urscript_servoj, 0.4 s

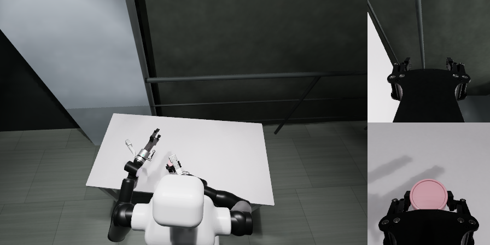R joints 24 16 -70 -109 56 35 -55, 380 88 77, 70 39 -60, 49 -87 0, 56. L joints 9 24 -6 -123 -119 16 23, 490 177 278, 91 -41 0, 0 1 100, 67. Camera -115 -16 1304, 56 3 -83, 5 -100 0
servoj([0.4260, 0.2754, -1.2199, -1.9047, 0.9854, 0.6096, -0.9652]) # right
rq_move(44) # right
servoj([0.1591, 0.4146, -0.1013, -2.1459, -2.0821, 0.2850, 0.4078]) # left
rq_move(2) # left

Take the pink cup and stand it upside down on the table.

servoj([0.4253, 0.2752, -1.2263, -1.8943, 0.9796, 0.5994, -0.9591]) # right
rq_move(79) # right
rq_move(0) # left
